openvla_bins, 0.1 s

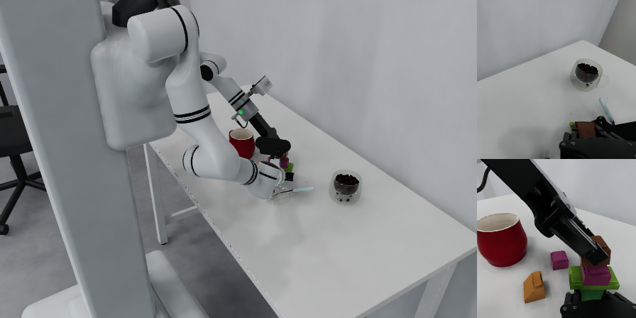R 138 50 1295, 23 2 97, 96 14 -23, 31. L 131 -29 1264, 63 76 16, -28 42 -86, 31. Camera 780, 0 -83 -56

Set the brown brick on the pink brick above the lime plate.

128 128 128 128 128 128 78 128 129 129 128 128 128 75
